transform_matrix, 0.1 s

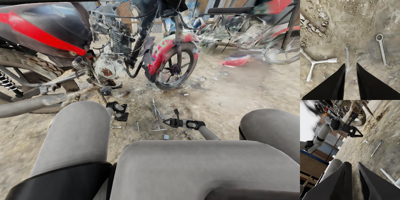R 400 -52 155, 6 100 5, 57 1 -82, 25. L 450 285 100, 17 -3 -99, -8 -100 1, 21. Base. Camera 63 60 748, 70 0 -72, 0 -100 0
right matrix: 0.821 0.567 0.060 0.400 -0.077 0.007 0.997 -0.052 0.565 -0.823 0.049 0.155; gripper: 0.025
left matrix: 0.982 -0.079 0.169 0.450 -0.075 -0.997 -0.028 0.285 0.170 0.015 -0.985 0.100; gripper: 0.021
base: 0.000 0.000 0.000

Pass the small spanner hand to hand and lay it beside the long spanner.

right gripper: 0.026
left matrix: 0.981 -0.076 0.180 0.455 -0.074 -0.997 -0.014 0.288 0.181 0.000 -0.983 0.111; gripper: 0.022
